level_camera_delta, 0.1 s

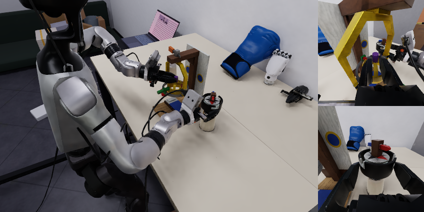R 177 470 549, 83 1 55, 55 0 -83, 74. L 54 418 643, 97 11 -23, -23 1 -97, 15. Camera 585, 0 65 76, 100 1 0

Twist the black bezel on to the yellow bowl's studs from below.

R501498500500500498459 L500500500500500500485
